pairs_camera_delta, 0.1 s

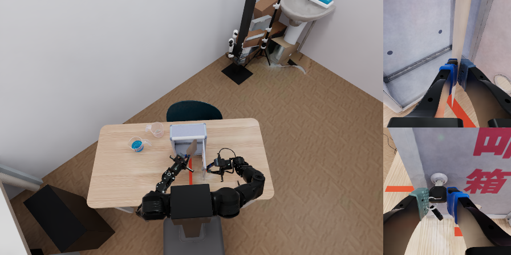R 102 246 1206, -91 24 33, -6 -88 47, 21. L -22 173 1242, 53 -57 62, 83 48 -27, 2. Camera 1320, -2 -47 -88

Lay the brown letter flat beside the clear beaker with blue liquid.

R: position x=+0 y=+0 z=+0 rotation rx=+0.0 ry=-0.1 rz=+0.0 grip=-3 | L: position x=-18 y=+23 z=-5 rotation rx=-1.0 ry=-0.4 rz=-0.1 grip=-2
